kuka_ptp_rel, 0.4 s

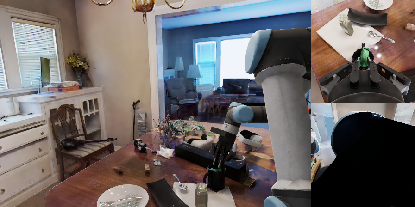R joints -239 -58 98 -115 -70 -130, 476 -372 118, 17 39 -90, 92 -38 1, 25. Camera 134 533 595, 61 -77 -18, -79 -61 -3

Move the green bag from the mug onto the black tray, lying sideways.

PTP_REL {A1 0.13, A2 0.19, A3 0.20, A4 -0.43, A5 0.04, A6 0.14}
GRIP(25.0)
